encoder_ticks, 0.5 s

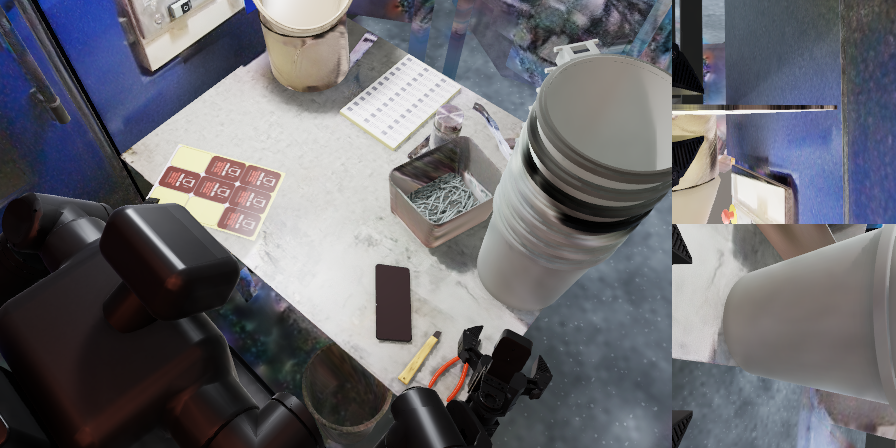R joints 5 -15 -21 -140 11 75 49, 478 -343 137, 78 22 -59, 27 -96 0, 108. L joints 51 16 -4 -111 132 -40 -51, 196 470 4, 81 59 0, 0 -1 100, 34. Camera 6 -367 1161, 35 37 -86, 72 -70 0
2101,1882,1809,459,2174,2900,2603,108,2629,2232,1997,782,3544,1588,1472,34

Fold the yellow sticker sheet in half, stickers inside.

2101,1882,1809,459,2174,2900,2603,108,2623,2236,1990,784,3547,1584,1471,0
